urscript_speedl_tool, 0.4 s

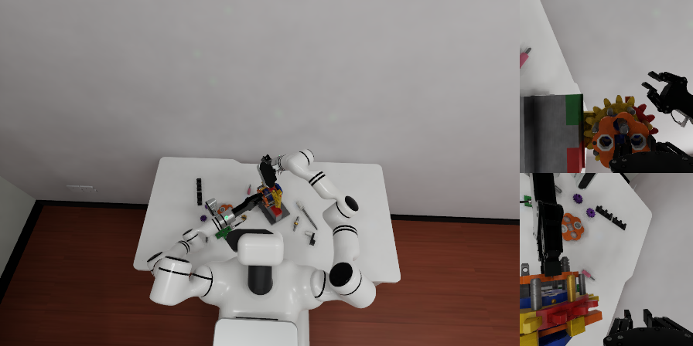R 0 1132 690, -39 82 43, -37 -56 74, 23. L -18 1181 564, 83 0 56, 0 -100 1, 30. Camera 1373, -1 87 50, 100 2 0

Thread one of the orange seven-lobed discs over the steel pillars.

speedl(in_tool([0.000, 0.000, 0.000, 0.00, 0.00, 0.00]), a=5) # right
rq_move(162) # right
speedl(in_tool([-0.001, 0.000, 0.020, 0.00, 0.00, 0.00]), a=5) # left
rq_move(255) # left
